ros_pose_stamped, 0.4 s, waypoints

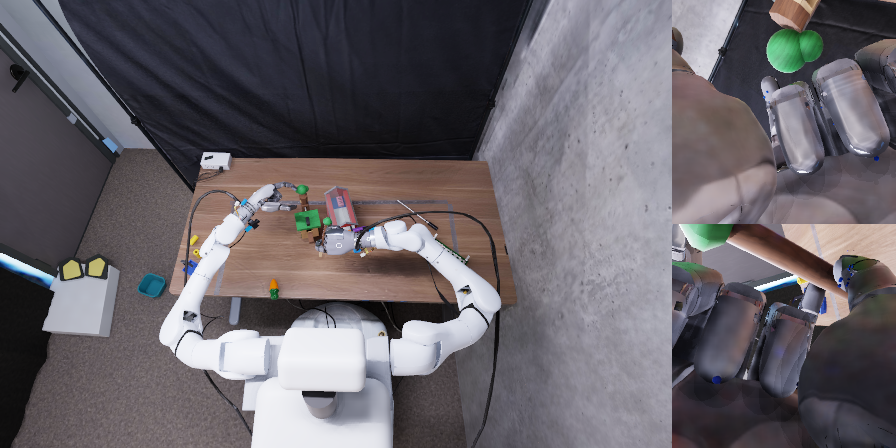R 433 37 266, 59 46 -66, 18 -87 -45, 12, tips -52 -152 231, -51 -172 231, -28 -145 135, -6 -146 132, 13 -153 122. L 574 150 333, 1 -85 -53, 100 6 -7, 66, tips -79 129 219, -80 208 220, -37 152 123, -16 154 122, 3 162 113. Camera -103 -32 1455, 46 2 -89, 1 -100 -2
right_pose: {position: {x: 0.4333, y: 0.0372, z: 0.2665}, orientation: {x: -0.911, y: -0.010, z: -0.328, w: 0.251}}
right_gripper: {position: 0.0116}
right_thumb: {thumb_x: -0.0524, thumb_y: -0.1518, thumb_z: 0.2306}
right_index: {index_x: -0.0508, index_y: -0.1717, index_z: 0.2311}
right_middle: {middle_x: -0.0278, middle_y: -0.1451, middle_z: 0.1353}
right_ring: {ring_x: -0.0063, ring_y: -0.1464, ring_z: 0.1316}
right_little: {little_x: 0.0128, little_y: -0.1527, little_z: 0.1225}
left_pose: {position: {x: 0.5741, y: 0.1504, z: 0.3326}, orientation: {x: 0.587, y: 0.648, z: -0.356, w: 0.330}}
left_gripper: {position: 0.0663}
left_thumb: {thumb_x: -0.0788, thumb_y: 0.1291, thumb_z: 0.2193}
left_index: {index_x: -0.0796, index_y: 0.2084, index_z: 0.2199}
left_middle: {middle_x: -0.0366, middle_y: 0.1517, middle_z: 0.1232}
left_ring: {ring_x: -0.0158, ring_y: 0.1542, ring_z: 0.1216}
left_little: {little_x: 0.0033, little_y: 0.1617, little_z: 0.1134}

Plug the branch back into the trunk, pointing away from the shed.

right_pose: {position: {x: 0.4041, y: 0.0418, z: 0.2582}, orientation: {x: -0.894, y: -0.103, z: -0.362, w: 0.244}}
right_gripper: {position: 0.0000}
left_pose: {position: {x: 0.5268, y: 0.1336, z: 0.3616}, orientation: {x: 0.651, y: 0.601, z: -0.375, w: 0.272}}
left_gripper: {position: 0.0628}
left_thumb: {thumb_x: -0.0785, thumb_y: 0.1299, thumb_z: 0.2193}
left_ring: {ring_x: -0.0159, ring_y: 0.1543, ring_z: 0.1215}
